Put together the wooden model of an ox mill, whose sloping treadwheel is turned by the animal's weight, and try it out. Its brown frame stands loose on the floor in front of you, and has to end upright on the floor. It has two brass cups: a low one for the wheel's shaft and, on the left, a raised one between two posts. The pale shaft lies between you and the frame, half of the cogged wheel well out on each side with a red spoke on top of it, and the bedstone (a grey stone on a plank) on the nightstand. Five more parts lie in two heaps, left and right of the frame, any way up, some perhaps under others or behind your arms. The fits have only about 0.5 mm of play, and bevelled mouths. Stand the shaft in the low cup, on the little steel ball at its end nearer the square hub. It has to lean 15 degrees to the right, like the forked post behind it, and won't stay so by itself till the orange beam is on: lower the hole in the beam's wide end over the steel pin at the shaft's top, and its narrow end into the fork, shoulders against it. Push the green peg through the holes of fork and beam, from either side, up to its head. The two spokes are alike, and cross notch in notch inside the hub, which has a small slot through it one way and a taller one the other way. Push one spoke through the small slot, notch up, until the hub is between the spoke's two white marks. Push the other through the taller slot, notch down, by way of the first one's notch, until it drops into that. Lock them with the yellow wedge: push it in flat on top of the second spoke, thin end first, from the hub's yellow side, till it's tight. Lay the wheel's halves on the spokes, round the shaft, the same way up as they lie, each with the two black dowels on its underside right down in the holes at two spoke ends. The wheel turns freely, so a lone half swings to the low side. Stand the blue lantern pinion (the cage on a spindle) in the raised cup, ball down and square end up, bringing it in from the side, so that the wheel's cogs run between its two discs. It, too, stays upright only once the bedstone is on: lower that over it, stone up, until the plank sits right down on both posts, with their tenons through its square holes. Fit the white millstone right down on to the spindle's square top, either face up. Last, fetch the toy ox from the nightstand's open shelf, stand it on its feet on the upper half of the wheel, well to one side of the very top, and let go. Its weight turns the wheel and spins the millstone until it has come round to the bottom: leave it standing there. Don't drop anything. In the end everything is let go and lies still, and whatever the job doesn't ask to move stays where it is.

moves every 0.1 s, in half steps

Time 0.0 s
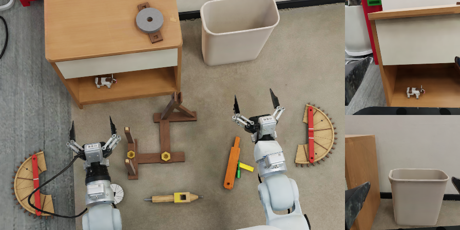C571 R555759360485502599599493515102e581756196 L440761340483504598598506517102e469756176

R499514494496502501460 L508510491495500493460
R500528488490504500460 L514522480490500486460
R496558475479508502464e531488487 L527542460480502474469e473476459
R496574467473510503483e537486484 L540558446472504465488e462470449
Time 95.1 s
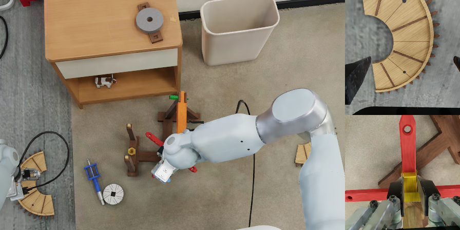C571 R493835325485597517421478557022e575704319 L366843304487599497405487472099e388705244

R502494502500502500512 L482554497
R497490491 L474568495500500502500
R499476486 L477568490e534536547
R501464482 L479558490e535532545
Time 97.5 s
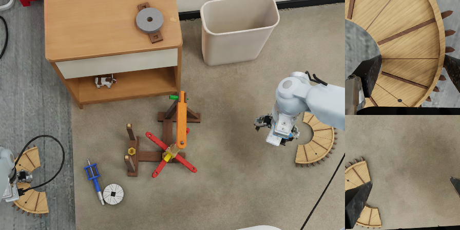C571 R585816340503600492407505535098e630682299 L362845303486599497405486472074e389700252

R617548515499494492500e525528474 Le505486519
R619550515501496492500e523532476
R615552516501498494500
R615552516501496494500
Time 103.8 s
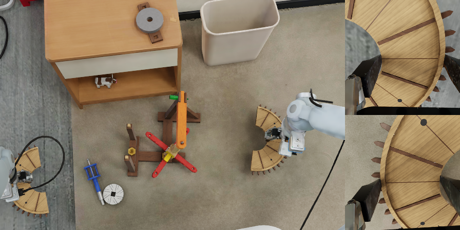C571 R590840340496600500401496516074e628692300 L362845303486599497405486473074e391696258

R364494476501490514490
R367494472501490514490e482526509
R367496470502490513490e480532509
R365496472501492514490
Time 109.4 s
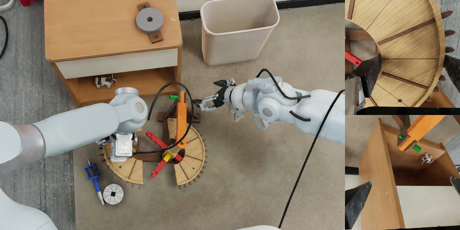C571 R519778368442572539430481431099e632683297 L456794326476597500403476496074e416664286

R442402585513480496500 L622510532500510502490e581540561
R444402586513480496500 L612512534502508502490e574548550
R444402588513480494500 L586532521500506500490
R446404588511482494500 L562546517500506500490
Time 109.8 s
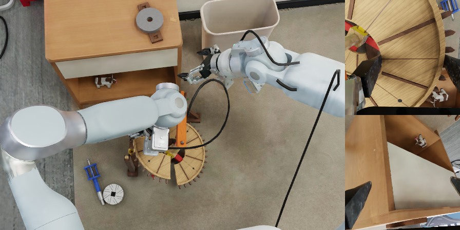C571 R508762381439571535441488420099e623677305 L475797331476597502403475502074e430671296

R444402588511482496500 L517568509
R448402588513482496500 L495582505
R455412583511484494500 L480592498e495586495
R458420576509486495500 L487592496e495592491
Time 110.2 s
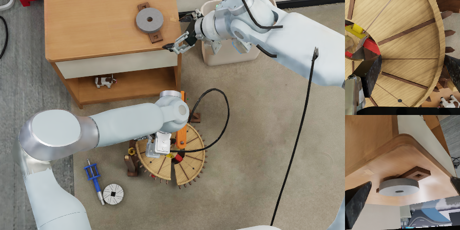C571 R496743396436571530454496412099e609669313 L476812334474597503403474503074e434683297

R471442558507490497500 L500584490
R488462543507496497500 L505572495
R498482524e477474504 L506550499
R498492510e486476501 L505532497e501544492
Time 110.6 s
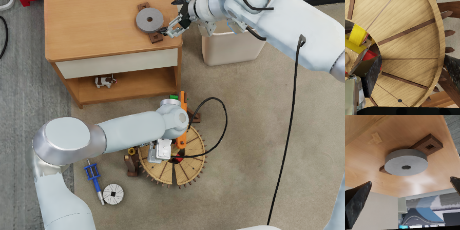C571 R491735404435570529458499409099e600663316 L476827333475597502403475503074e436695297

R503500505 L502514500e495530491
R504500503 L505506497
hold
hold
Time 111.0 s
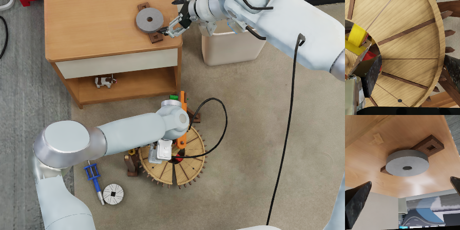C571 R492735404436571529458500409099e599662316 L477828332475597502403475503074e436699296

hold
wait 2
L499500492502492500490
L500500486504484501490
L501502484504486501490
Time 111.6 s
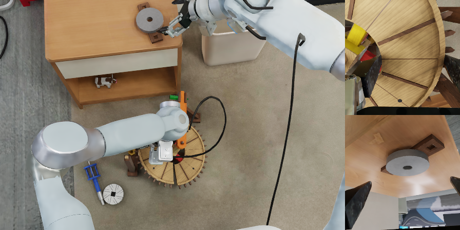C571 R492735404436571530458500409099e599662316 L476828332474597502403474496074e435699296

L503502484504486501490e486520489
L501500482504484501490e484522487
L503502480502484498490
L504500489502492500490
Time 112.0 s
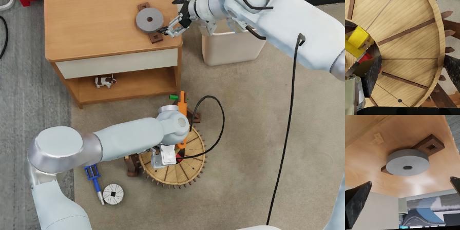C571 R492735404436571530458500409099e599662316 L476828329474596502405474485074e432702294

L501500496
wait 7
L500506500
L500510500
L500512500
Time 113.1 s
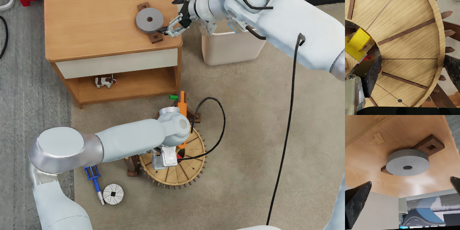C571 R492735404436571530458500409099e599662316 L477829328473596502405474484074e433703294

L498508502
L498508502
L496508501
L496508499
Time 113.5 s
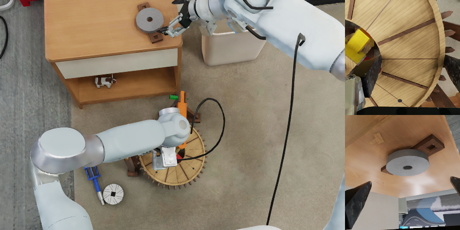C571 R492735404436571530458500409099e599662316 L477831328473596502405474484074e433704293

L498506502
L498506502
L498506502
L498506500e495512493
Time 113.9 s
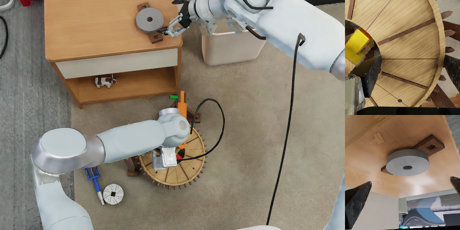C571 R492735404436571530458500409099e599662316 L477832328473596503405474484074e433705293

L498506500e495514493
L498508500
L496506501
L496504499
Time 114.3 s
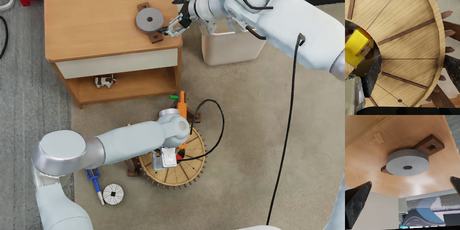C571 R492735404436571530458500409099e599662316 L476833328473596502405474484074e433706293

L498504500
L498504502
L498506502
L498504502
L498504502
L498504500
L498504500
L498504500
L498504500
L498504500
L498504500
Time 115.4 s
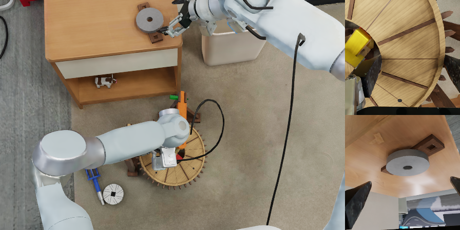C571 R492735404436571530458500409099e599662316 L476833328473596502405474484074e433707293

R488516508 L498504500498500500514
R475530514 L498504500498500500512
R460550517 L498498500500500500510
R455560523 L500490500
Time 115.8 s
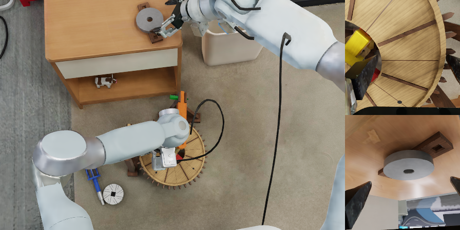C571 R485741407435570530458500409100e593665319 L477833328473596502405474484085e433706293

R464550520 L502474500
R477536514 L504462503
R490520512 L503444505500500498500
R493514505 L501432506499500496500
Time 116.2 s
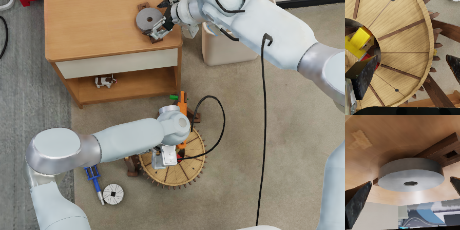C571 R480747410436571530458500409100e586670321 L477825328473596501405474484085e429702292

R498508502 L476434512498500487460
R500504500 L456440519499500482460
R500504498498500500460 L418464516500492476468
R500504498498500500460e494492499 L406486512502488468487
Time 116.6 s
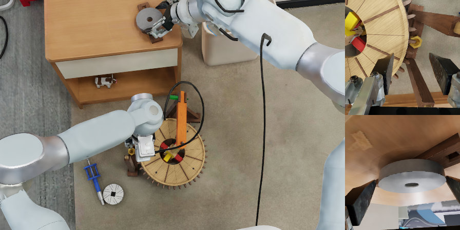C571 R480747410436571530458500409090e586670321 L469816330486599501402487483046e416694287

R500502500500500500460e494490499 L386514490504478466500
R502502500500500500460 L391528475506472467500
R502502500500500500460 L402544448504472464500
R500500500500500500460 L406550437504472464500
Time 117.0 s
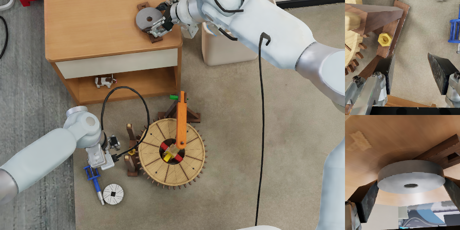C571 R480747410436571529458500409080e585669321 L445822325515599506408516464042e393694262

R500496500 L408554425500476464500
R500490500 L410556421500478464500
R500470500 L413554428500480467500
R498452500 L419552431499482473500
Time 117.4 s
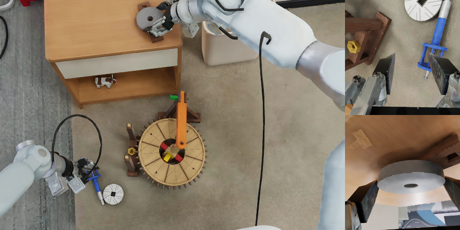C571 R481745410436571529458500409080e585668321 L429832311540591512422540453042e385697244

R498446502 L441538453499488482500
R496450501 L453528465498492487500
R496468499 L478512486499496494500
R496482501 L487506494
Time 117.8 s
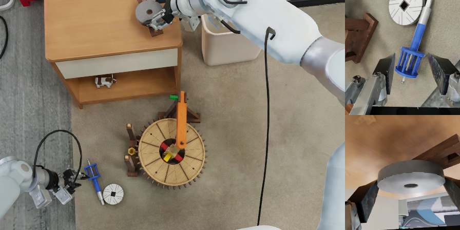C571 R481738410436571530458500409080e586664320 L422837305546588514427546449042e385699241

R498492500
R498494500
R498494500
R498494500
R498494502
R498496502
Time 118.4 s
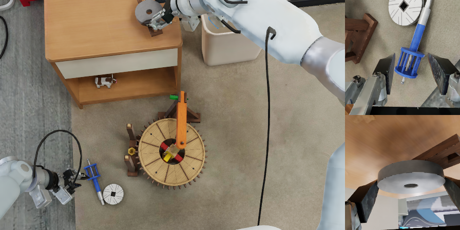C571 R480738410436571529458500409080e586664320 L422837305546588514427546449042e385699241

hold
hold
L504506501504502511500
L508512499508504522500
L525518494514508537500
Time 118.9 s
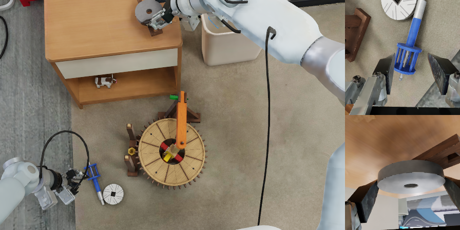C571 R480738410436571530458500409080e586664320 L421839306533593518421537452042e385698240

L532524491518510548500
L549524488518514548500
L549528486518514550500
L543536487513512541500
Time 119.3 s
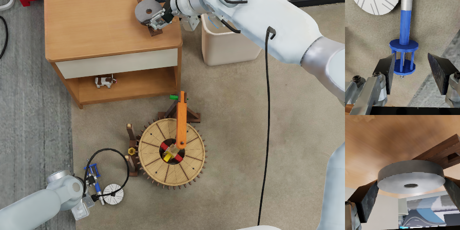C571 R480738410436571529458500409080e586664320 L425845307498595530408510461042e387702244

L537544488510510534500
L512552500507504519500
L506560503
L482546509
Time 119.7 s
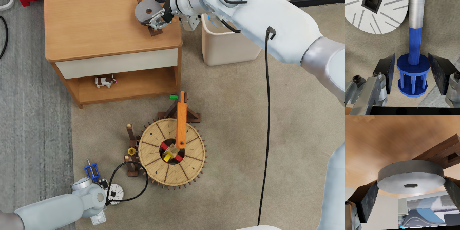C571 R480738410436571529458500409080e586664320 L428854308488593534406501465042e393711251

L488532508
L495518507
L497510504
L500504502e501510492
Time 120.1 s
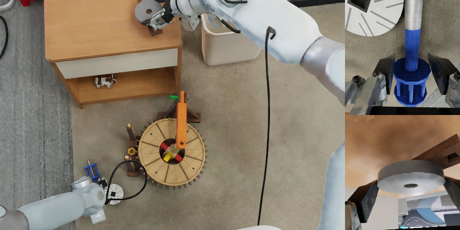C571 R480738410436571529458500409080e586664320 L427858309488593534407501464042e394713253

L502504498e499508492
L498502498500500502460
L496500497500500502460
L500500500500500500471
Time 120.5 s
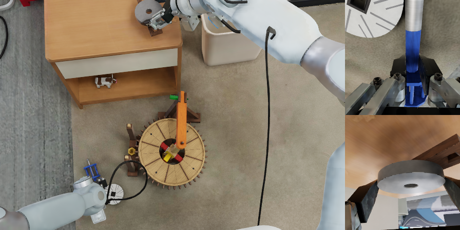C571 R480738410436571529458500409080e586664320 L427858309487593534407500464015e394714252

L502500500500500500486
L500500500500500500486
L500500500500500500486
L500492500
L500484500
L500454500
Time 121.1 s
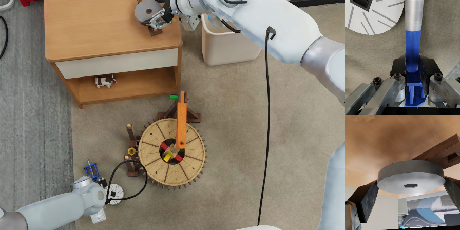C571 R480738410436571529458500409080e586664320 L427855309487593534407500464015e393712251

L500430500
L504426503
L508434503
L508462503
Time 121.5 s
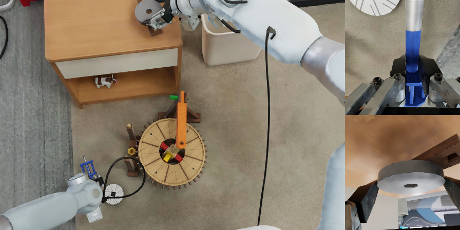C571 R480738410436571529458500409080e586664320 L427843309487593534407500464015e389705247

L506486503
hold
hold
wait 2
L502494502497496493490
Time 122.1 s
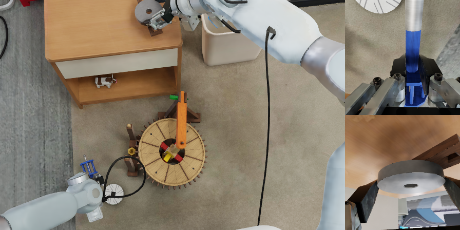C571 R480738410436571529458500409080e586664320 L428842308488594533407501464015e388704247

L505488507496492487490
L507474519492484476490
L510464522488476467490
L507452538489470459490
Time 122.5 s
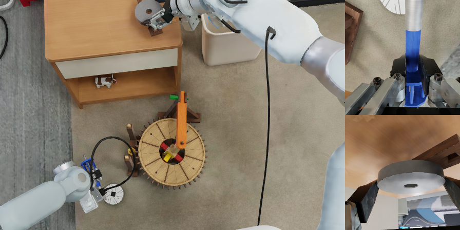C571 R480738410436571529458500409080e586664320 L430838309501597525412513454015e386701244

L512448537486468453490
L505446540486466455490
L507448540486466455490
L507450538484466452490
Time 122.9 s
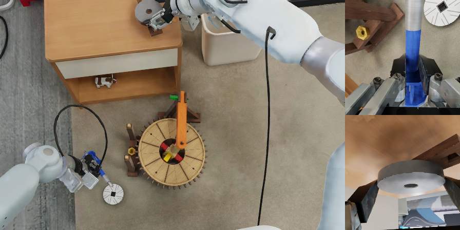C571 R480738410436571529458500409080e586664320 L437826315535592516439536429015e384697241

L504452537484466454490
L502458537484464454490
L507468532484466454490e508526503
L507484528482466454490e514540511
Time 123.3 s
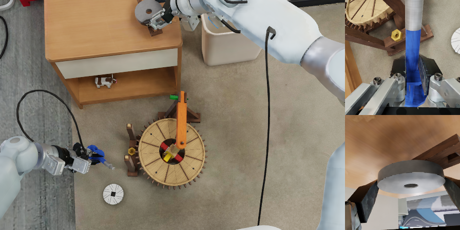C571 R480738410436571529458500409080e586664320 L441816322562576517473541413015e386701241

L509494530482466452490
L507504528482466454490
L504510525481466456490
L507508528482466452490e557642455
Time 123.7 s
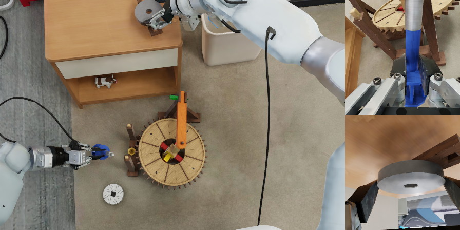C571 R480738410436571529458500409080e586664320 L445815327580555523505532406015e391715241

L512500535481460446490e564626473
L508502534479456446490e562594493
L504512525480462452490
L517510521485470461490
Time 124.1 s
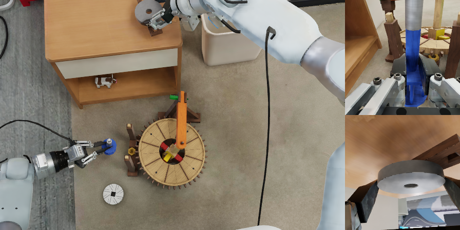C571 R480738410436571529458500409080e586664320 L449814333587527540539511409015e402734239

L528514515485476469490
L535510506491486480490
L542508501496494489490
L535502500499496494490e513520482
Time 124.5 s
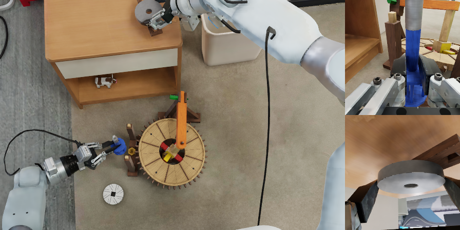C571 R480738410436571529458500409080e586664320 L454816335586519547548501412015e407739238

L531500499e513518482
L514498502
L504498503
hold
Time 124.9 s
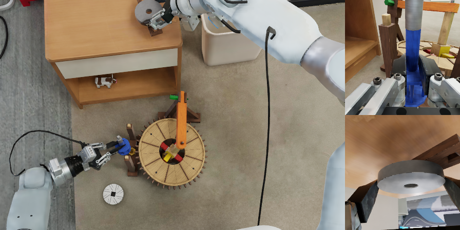C571 R480738410436571529458500409080e586664320 L458816335586518548548501412015e408742235

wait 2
L506500501
L510502502
L514502499
L516502499
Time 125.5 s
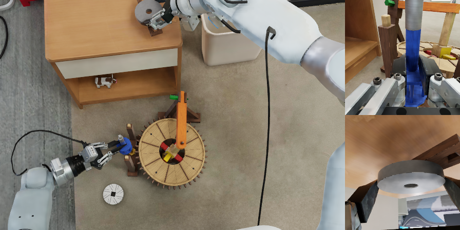C571 R480738410436571529458500409080e586664320 L460816335586517548549501413015e409742235

L515502497
L513504498e510512488
L515504497498502502490e513514486
L514498502
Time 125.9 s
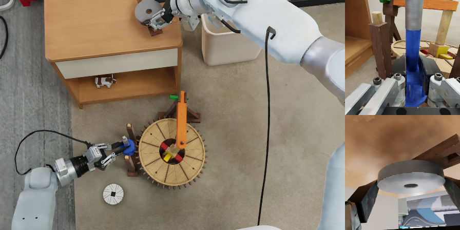C571 R480738410436571529458500409080e586664320 L462817335586519547548500412015e410744233

L511496504
L512500500
L511504498
L507506497
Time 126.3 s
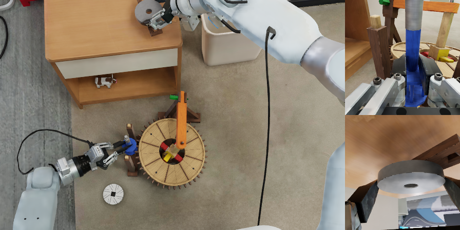C571 R480738410436571529458500409080e586664320 L464816335586518547548500412015e410744233

L502508498e515514495
L500510498e517516495
L499506504
L498508502
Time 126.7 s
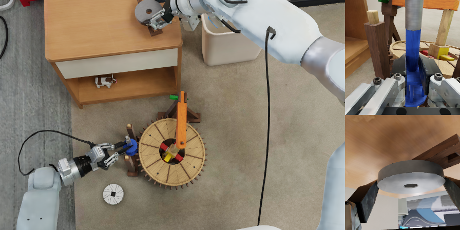C571 R480738410436571529458500409080e586664320 L464818335586518547548500412015e413746233

L500508500
L500506500
L500506500
L500508500
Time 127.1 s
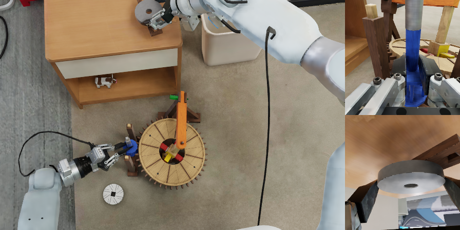C571 R480738410436571529458500409080e586664320 L464820335586518547548500412015e414747233

L500504502e513510498
Le509508495
hold
hold
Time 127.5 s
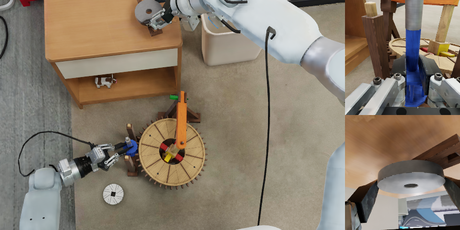C571 R480738410436571529458500409080e586664320 L464820335586519547548500412015e415748233

hold
hold
hold
R497498483500502500490
R492496466500504500490
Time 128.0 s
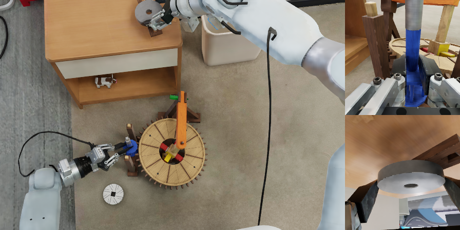C571 R480738409436571531457500410080e586664320 L464820335586519547548500412015e415748233

R481494425498508502490
R471492399498512502490
R460492369498510500490e542476483
R454490356500510500490e529476485
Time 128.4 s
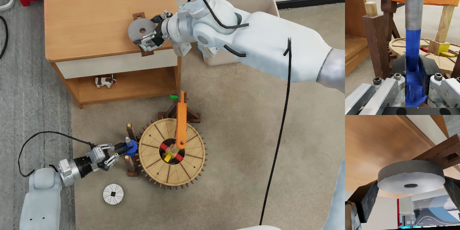C571 R476737393439571537447499415080e595661317 L464820335586519547548500412015e415748233

R460510361500510500490
R465530368500510500490
R470564385498510500490
R472590394498508500490
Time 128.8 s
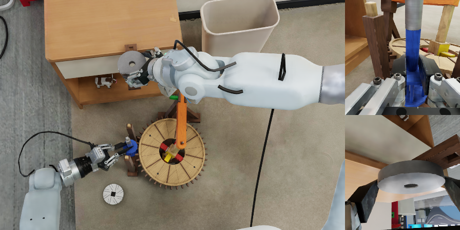C571 R469743368444570545438500422080e595663318 L464820335586519547548500412015e415748233

R475610400496506499490
R477616402496506499490
R480618409498508500490
R480618407496508499490e453596512
